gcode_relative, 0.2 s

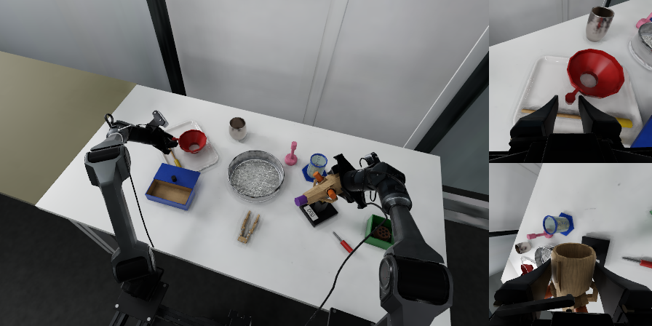R 419 -165 169, 35 36 -87, -59 -64 -50, 64. L 488 463 49, 57 -40 -72, -58 -82 0, 35. Camera -109 -50 928, 55 19 -82, 33 -95 -1

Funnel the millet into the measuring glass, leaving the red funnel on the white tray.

T1 G91 G1 X0.0 Y0.0 Z0.0 A0.0 B0.0 C0.0 S52.1
T2 G91 G1 X-20.2 Y3.9 Z34.9 A0.3 B-0.8 C0.6 S43.6
